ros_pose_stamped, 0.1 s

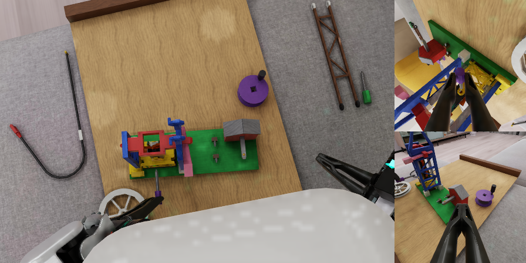R 207 -185 155, 72 65 -25, 67 -74 0, 0. L 203 79 90, 40 -68 -62, 9 70 -71, 9. Camera 163 17 781, 19 -4 -98, -20 -98 0
right_pose: {position: {x: 0.2067, y: -0.1852, z: 0.1546}, orientation: {x: -0.737, y: -0.285, z: -0.572, w: 0.218}}
right_gripper: {position: 0.0000}
left_pose: {position: {x: 0.2028, y: 0.0792, z: 0.0904}, orientation: {x: -0.040, y: 0.898, z: -0.386, w: 0.207}}
left_gripper: {position: 0.0090}

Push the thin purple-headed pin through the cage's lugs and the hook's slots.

right_pose: {position: {x: 0.2065, y: -0.1852, z: 0.1545}, orientation: {x: -0.738, y: -0.284, z: -0.572, w: 0.218}}
left_pose: {position: {x: 0.2112, y: 0.0782, z: 0.0904}, orientation: {x: -0.041, y: 0.898, z: -0.387, w: 0.207}}
left_gripper: {position: 0.0000}
